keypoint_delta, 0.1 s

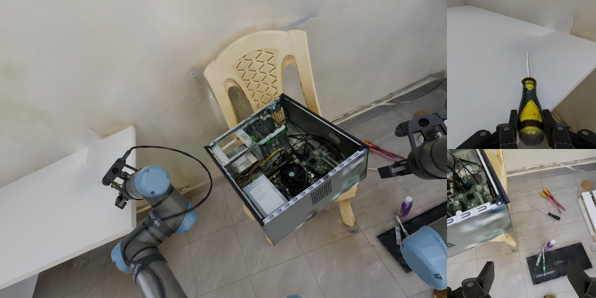R 254 656 386, -4 86 50, 100 -1 8, 88. L -571 569 447, -78 50 39, 45 0 89, 34. Camera 1349, -27 71 65, 94 35 0

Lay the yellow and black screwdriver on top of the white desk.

L436511491485497472515497533
